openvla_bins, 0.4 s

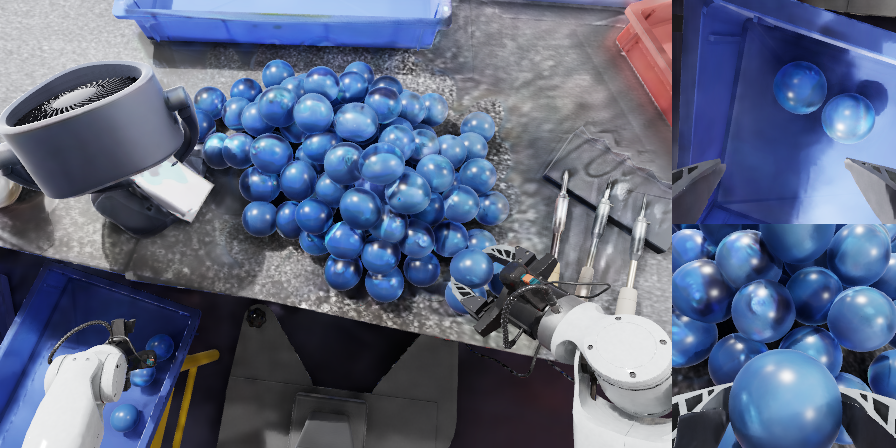R 216 73 675, -42 -34 84, 74 -67 10, 63. L -454 274 944, -20 10 97, -2 99 -11, 78. Camera 765, 0 -29 -96

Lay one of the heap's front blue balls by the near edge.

125 129 114 128 128 128 148 128 128 128 128 128 128 254
